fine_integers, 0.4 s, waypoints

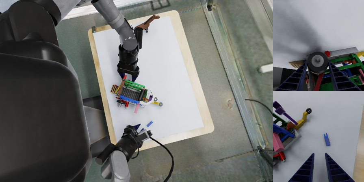R 227 -93 49, 57 39 -72, 32 -91 -24, 28. L 220 174 38, -12 -49 -87, 84 -52 18, 52. Camera 211 -50 995, 4 16 -99, 97 -24 0
22708,-9260,4915,-26110,-3236,-9373,2840,21980,17440,3800,23925,12657,-4802,5154

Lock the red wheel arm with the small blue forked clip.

25358,-10516,4183,-25923,-7050,-11533,2898,21994,17459,3800,23923,12645,-4806,1115
